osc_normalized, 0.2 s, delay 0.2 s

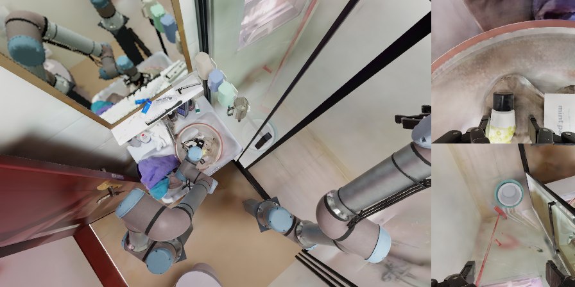R 262 -674 842, 46 1 -89, -2 100 1, 88. L 483 -8 68, 15 0 -99, 93 35 14, 52. Camera 228 -50 1459, 20 -7 -98, -31 -95 0

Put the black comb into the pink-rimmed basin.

[0.000, 0.000, 0.000, 0.000, 0.000, 0.000, -1.00, -0.008, 0.006, 0.342, 0.000, 0.000, 0.000, -0.18]
